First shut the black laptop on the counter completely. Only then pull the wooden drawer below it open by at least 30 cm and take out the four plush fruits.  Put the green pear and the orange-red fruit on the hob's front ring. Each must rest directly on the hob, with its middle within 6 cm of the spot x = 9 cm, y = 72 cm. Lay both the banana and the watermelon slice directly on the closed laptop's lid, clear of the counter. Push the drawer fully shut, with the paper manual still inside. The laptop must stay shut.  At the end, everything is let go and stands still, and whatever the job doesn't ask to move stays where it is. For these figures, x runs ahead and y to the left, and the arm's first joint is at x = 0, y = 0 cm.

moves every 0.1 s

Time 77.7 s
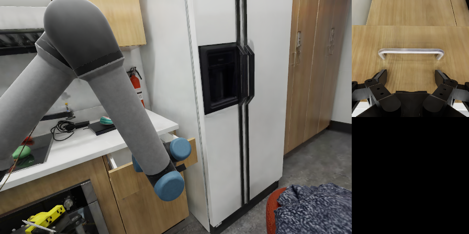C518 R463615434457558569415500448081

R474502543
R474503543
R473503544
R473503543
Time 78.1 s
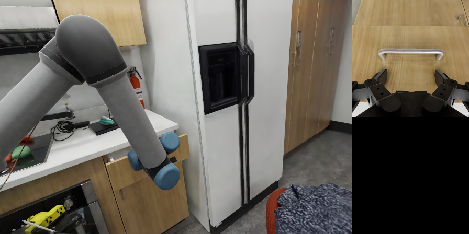C518 R453615450457558569415500448081

R474502543
R476503540
R478503537
R482503529
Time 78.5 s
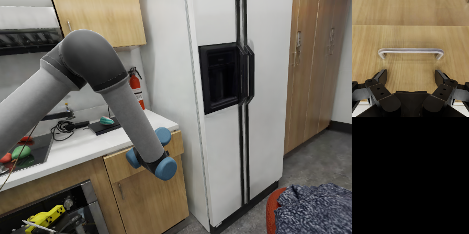C518 R445614464457558569415500447081

R486503523
R491503514
R494503509
R497503506
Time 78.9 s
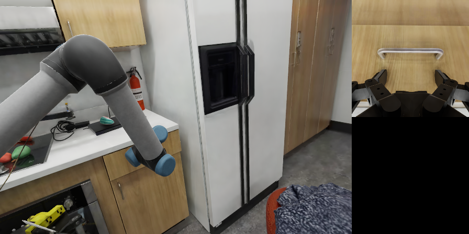C518 R441614469457558569415500447081

R497503506
R497503506
R497503505
R497504505
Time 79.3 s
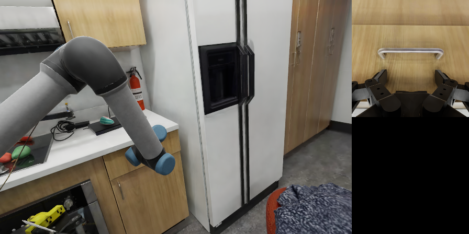C518 R440614471457558569415500447081

R497504505
R498503504
R499503501
R499503501
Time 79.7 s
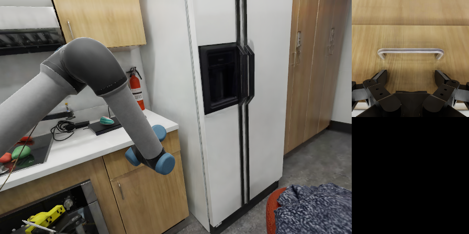C518 R440615471457558569415500448081

R499503501
R499502501
R499502501
R499502501
R499502501
R499502501
R499502501
R499502501
R499502501
R499502501
R507495488
R514488476
R521481465
R523479463
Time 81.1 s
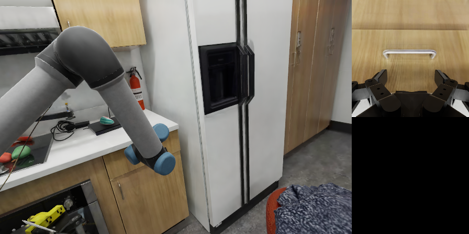C518 R445610463457558569415499447080

R524478464
R523479466
R514487479
R507495490
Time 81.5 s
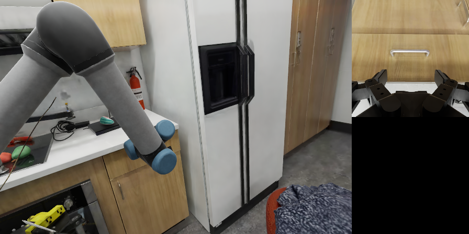C518 R451604453457558569415500447080

R502500499
hold
hold
hold
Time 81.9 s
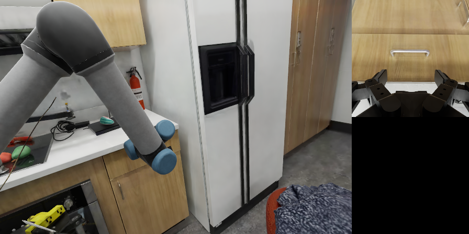C518 R451604453457558569415500447080

hold
hold
hold
hold
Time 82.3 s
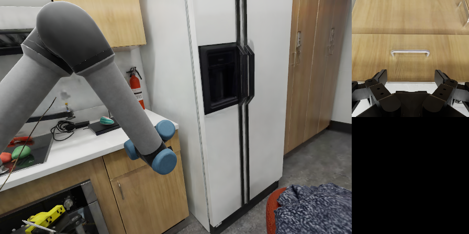C518 R451604452457558569415500447080

hold
hold
hold
hold
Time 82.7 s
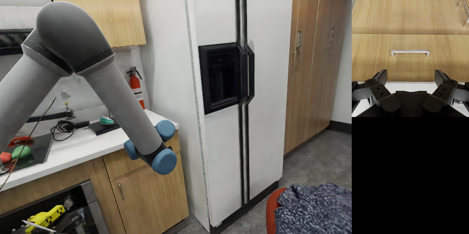C518 R451604452457558569415500447080

done
